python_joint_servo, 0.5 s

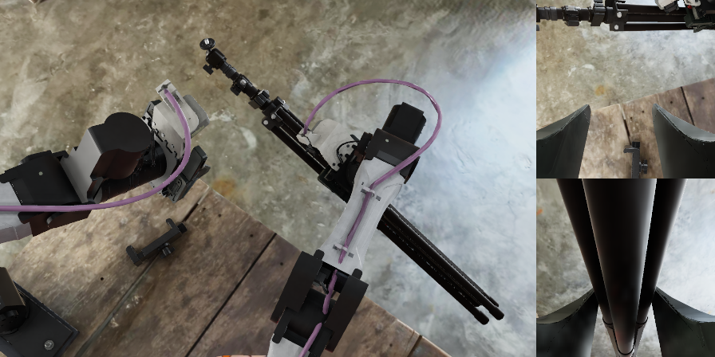R joints 8 154 138 -70 -18 -80, 514 -126 6, 3 33 -94, 100 -3 2, 49. L joints -23 72 57 -18 -6 -4, 351 90 227, 81 -22 -55, -26 -96 0, 58. Camera 142 -196 1143, 25 18 -95, 58 -81 0
right.servo_j([0.142, 2.690, 2.415, -1.216, -0.322, -1.388])
right.gripper.move(0.049)
left.servo_j([-0.397, 1.254, 0.988, -0.315, -0.111, -0.074])
left.gripper.move(0.058)

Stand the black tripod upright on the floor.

right.servo_j([0.107, 2.675, 2.264, -0.896, -0.629, -1.249])
right.gripper.move(0.005)
left.servo_j([-0.438, 1.448, 1.108, -0.098, -0.176, -0.069])
